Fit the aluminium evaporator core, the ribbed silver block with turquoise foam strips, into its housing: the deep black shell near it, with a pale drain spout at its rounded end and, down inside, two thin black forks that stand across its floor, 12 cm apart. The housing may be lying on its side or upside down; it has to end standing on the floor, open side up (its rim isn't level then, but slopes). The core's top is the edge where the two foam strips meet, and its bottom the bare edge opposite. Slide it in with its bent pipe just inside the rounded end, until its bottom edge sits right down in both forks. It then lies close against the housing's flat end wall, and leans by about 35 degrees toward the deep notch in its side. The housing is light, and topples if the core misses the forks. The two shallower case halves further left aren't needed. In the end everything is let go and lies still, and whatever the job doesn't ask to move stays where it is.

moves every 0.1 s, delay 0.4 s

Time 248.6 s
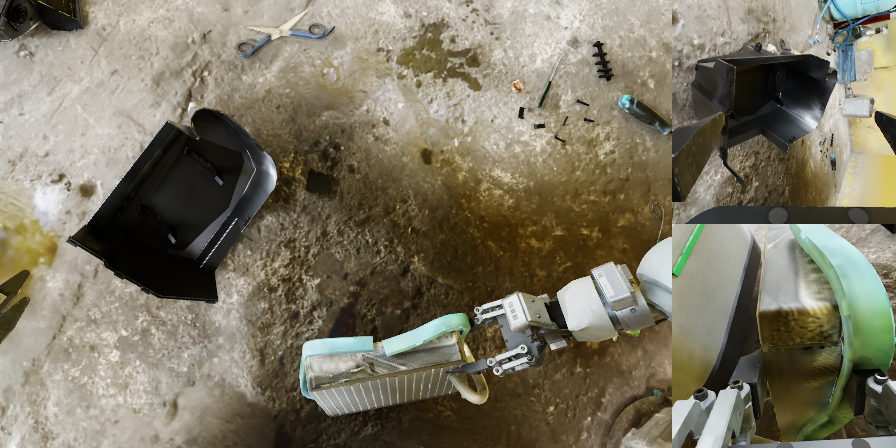C580 R556666225427559465485536592044e633545209 L428649253540544581539412528100e385535229

R507503496512495496490
R506502497510497497490
R505502498509498498490
R505502499508499499490
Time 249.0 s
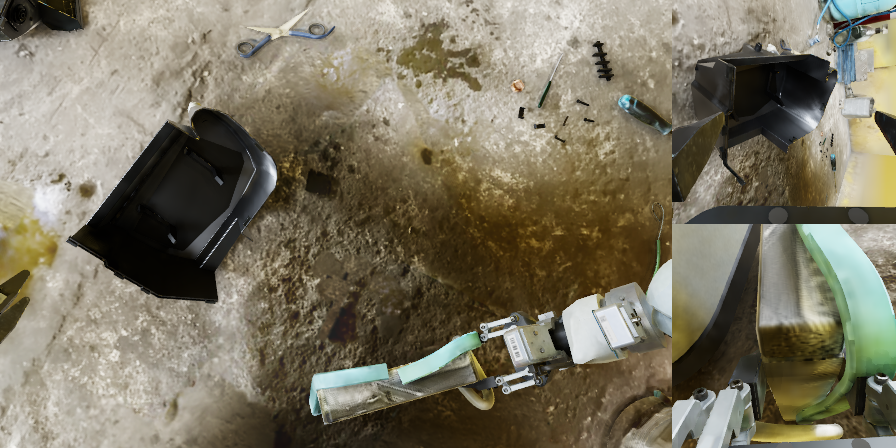C580 R560668221436571469474518595044e637541202 L428649253540544581539412528100e385535229

R505503500507499499490
R505503500507499498490
R505503500507499498490
R502501501505500499490
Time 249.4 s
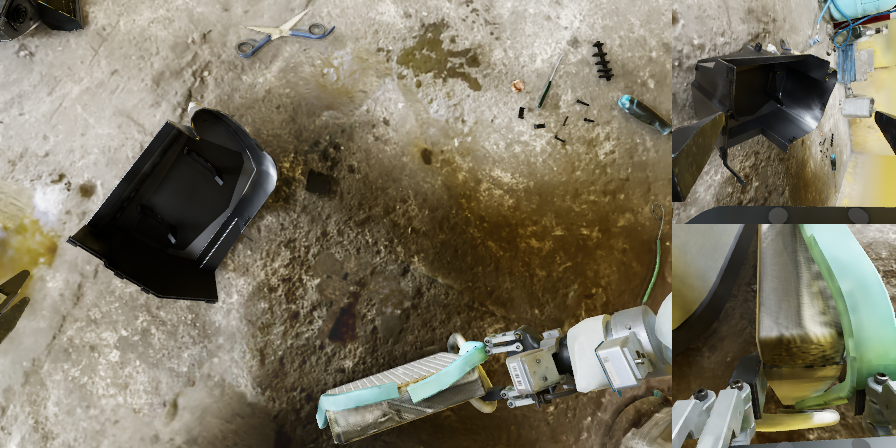C580 R562669218441576474469508595044e639539195 L428649253540544581539412528100e385535229

R501500503
R501500504
R501500504
R501500504
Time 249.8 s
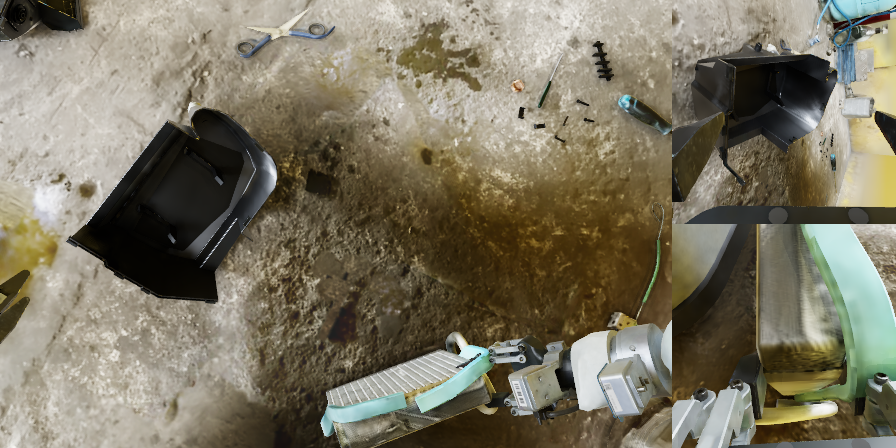C580 R564670217443580479467502594044e640537191 L428649253540544581539412528100e385535229

R500499504
R500499504
R500499504
R500499503
hold
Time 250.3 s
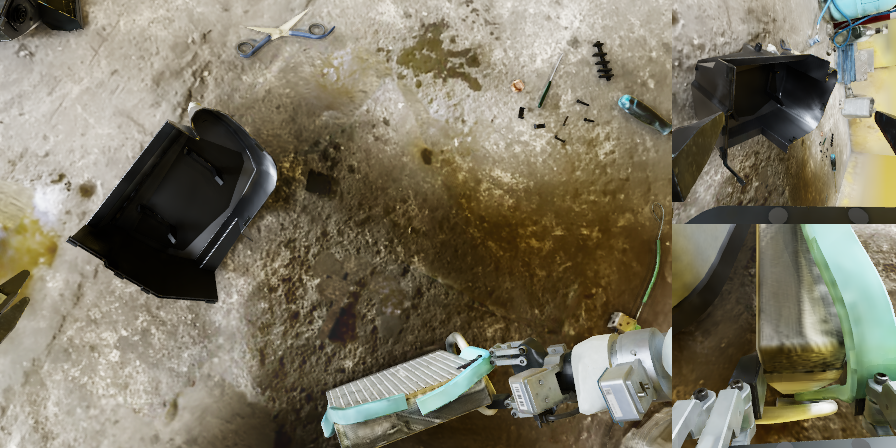C580 R564670217443580479467501594044e641537191 L428649253540544581539412528100e385535229

hold
hold
hold
hold
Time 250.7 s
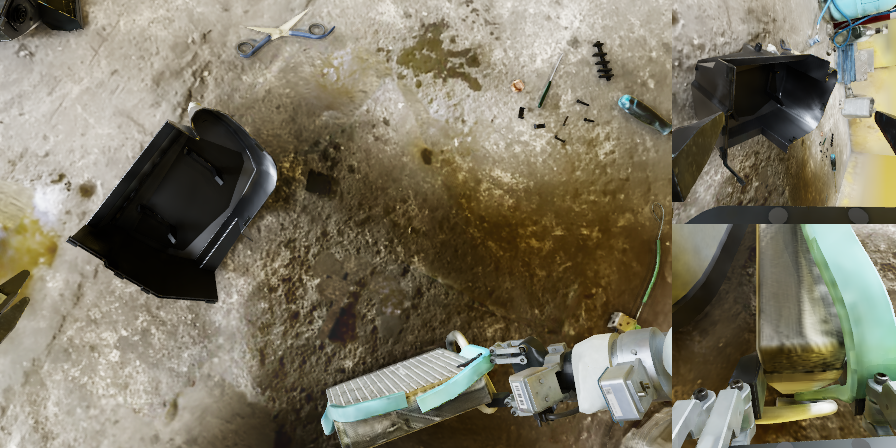C580 R564670217443580480468501595044e641537190 L428649253540544581539412528100e385535229

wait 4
R501502500
R501503500
R502504500
R502505500
R502505500
R502505500
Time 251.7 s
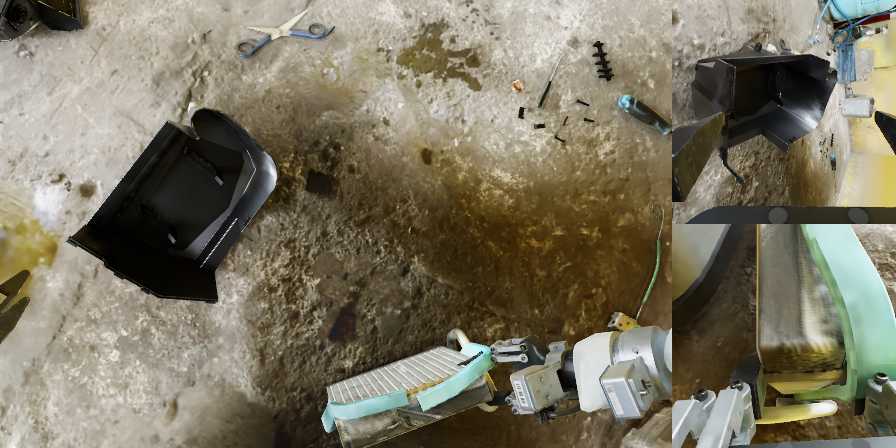C580 R564670218443580480468500595044e641537191 L428649253540544581539412528100e385535229

R500500500
R500500500
hold
hold
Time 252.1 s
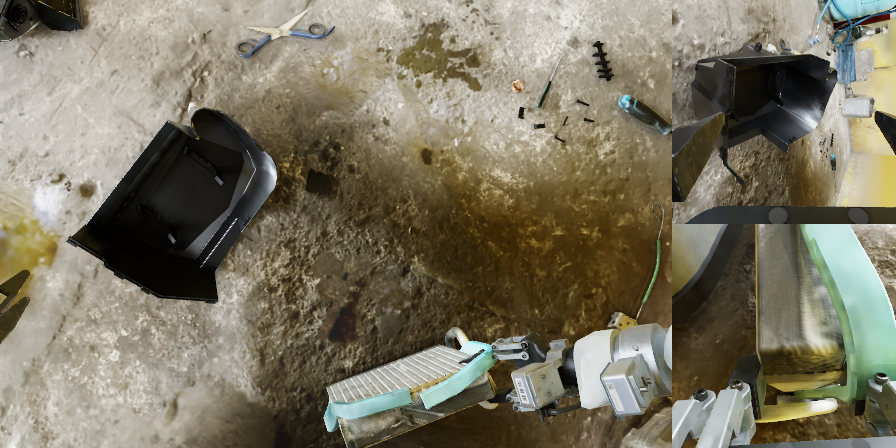C580 R565671218443580480468500595044e640538191 L428649253540544581539412528100e385535229

hold
R500502500500500500514
R500503500500500500507
R500502499500500500530
R503503495499499499525
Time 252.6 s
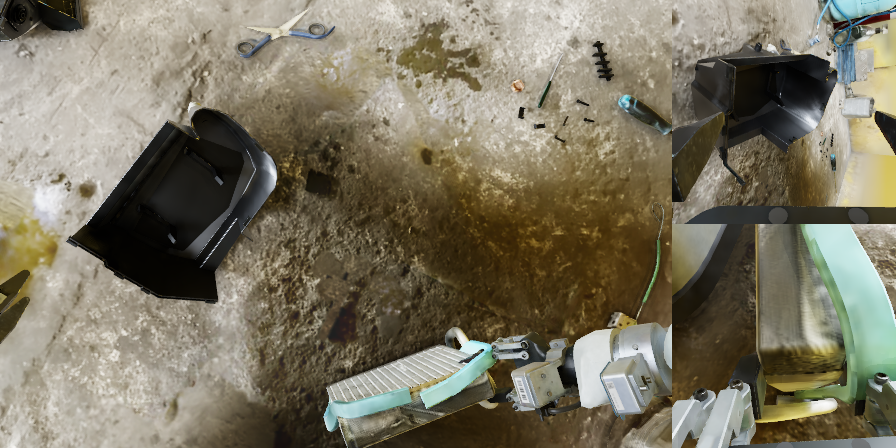C580 R565671219443580480468500595044e640538192 L428649253540544581539412528100e385535229

R503503494499499499517
R503503494499499499505
R503503494
R502502495
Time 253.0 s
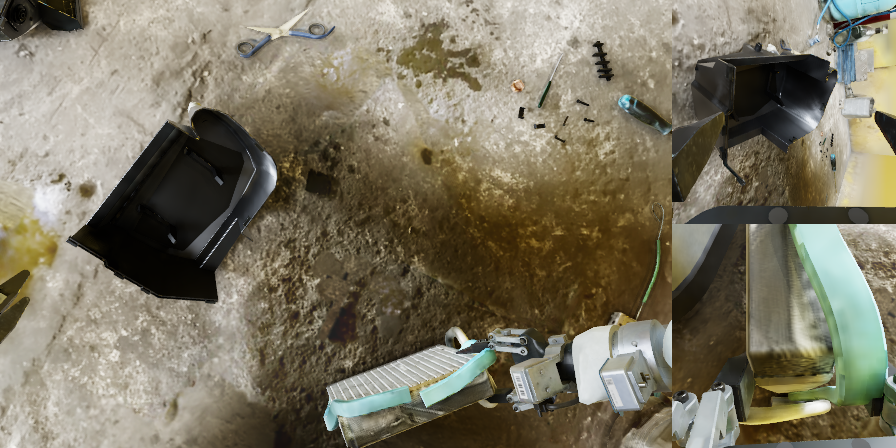C580 R564671220442580481468499595071e640538192 L428649253540544581539412528100e385535229

R502502496
R491498494500500498510
R481494491501500496510
R472491490502500497515
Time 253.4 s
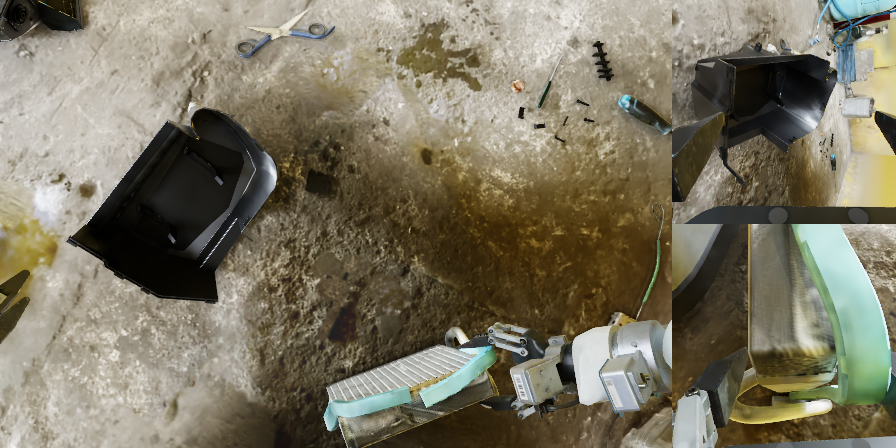C580 R565671219443580481468500595075e640538192 L428649253540544581539412528100e385535229

R473493492502500497510
R483495494501499499506
R485498495501499499500
R486501496
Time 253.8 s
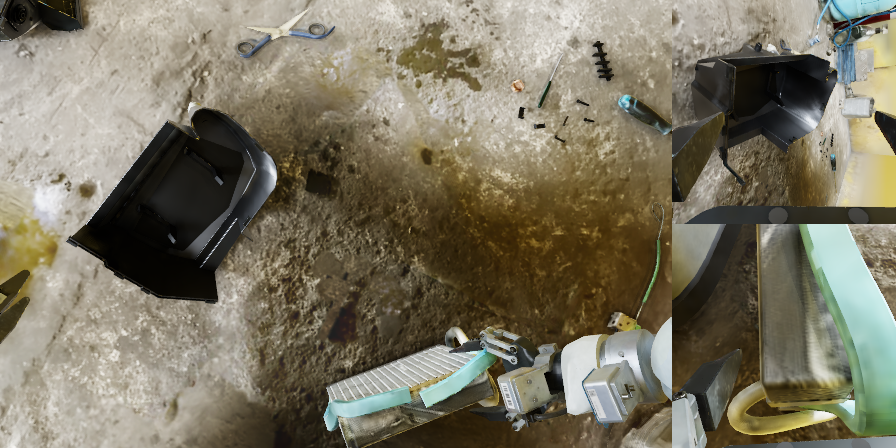C580 R560670217447583482468501595087e640537192 L428649253540544581539412528100e385535229

R484500494500499499500
R492501496
R493501497500500499500
R493501497
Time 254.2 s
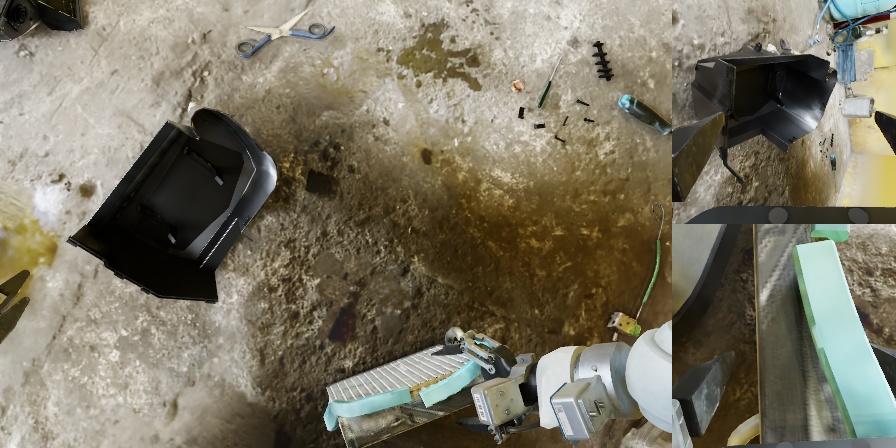C580 R553670215450585483468500595093e640538193 L428649253540544581539412528100e385535229

R490500495501500499500
R492501496
R491501495
R493502497500500499500
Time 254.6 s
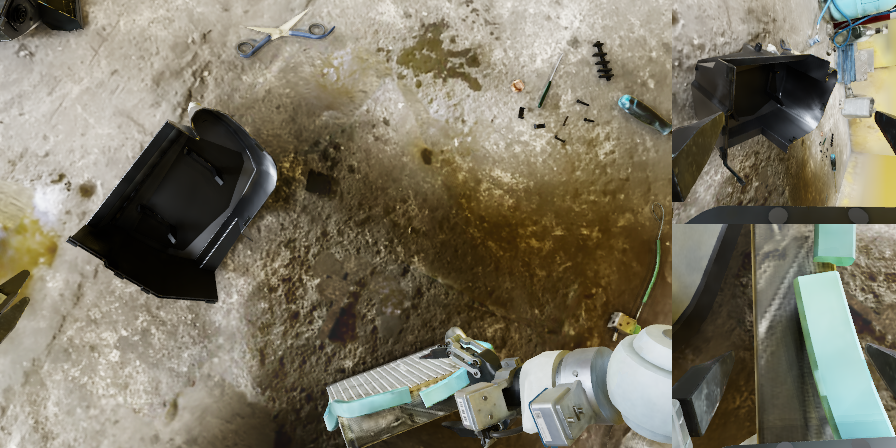C580 R550671214451586483468501595093e639539195 L428649253540544581539412528100e385535229

R495500497
R497499498e501503497
hold
hold
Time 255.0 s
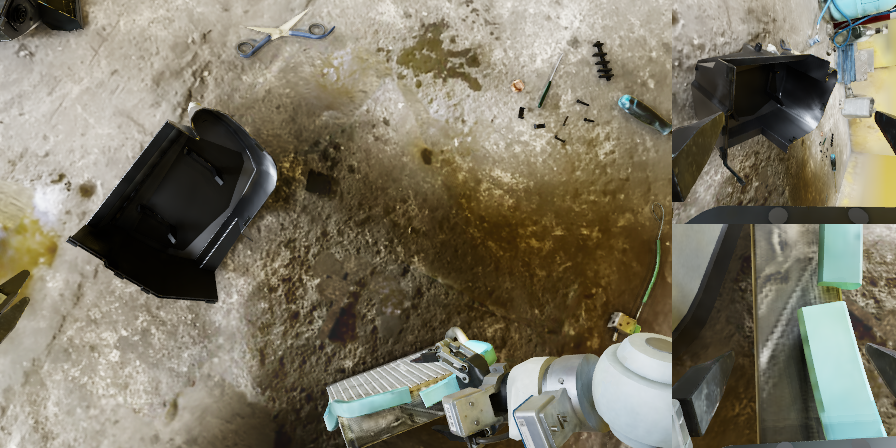C580 R548671213453587484468500595093e639540197 L428649253540544581539412528100e385535229

hold
hold
R500500501500500500460
R500500501500500500460
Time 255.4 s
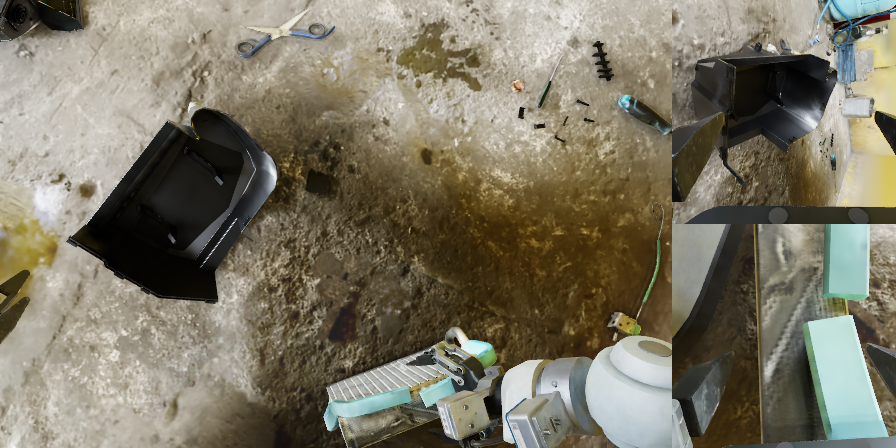C580 R547671212453587484468500595093e639541197 L428649253540544581539412528100e385535229

R500500501500500500460
R500500501500500500460
R500500500500500500460
R500500500500500500460
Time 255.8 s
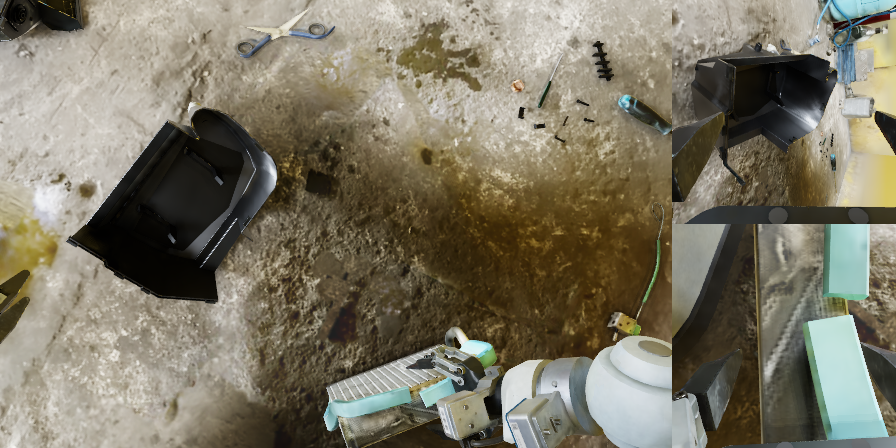C580 R547671212453587484468500595063e639541197 L428649253540544581539412528100e385535229

R500500501500500500460
R500500501500500500460
hold
hold
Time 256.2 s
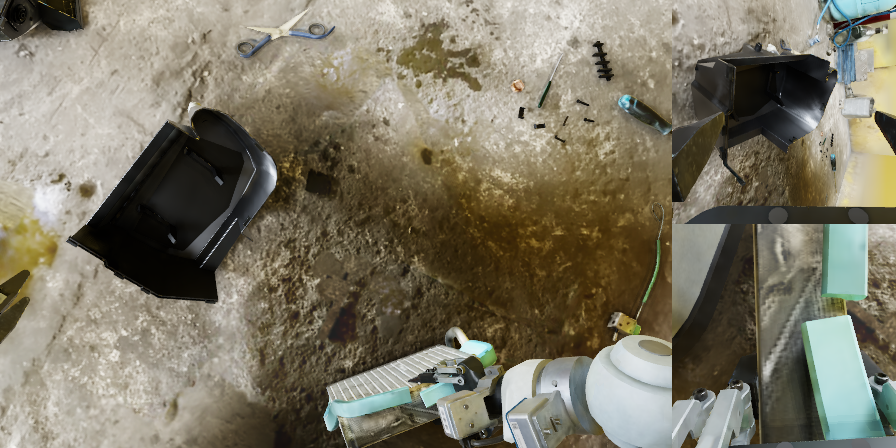C580 R547671212453587484468501595044e639540196 L428649253540544581539412528100e385535229

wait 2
R500478500
R500456500
R486448505503498502490
R473451511505495504490
R467465514506493504490
R465477515508492503490
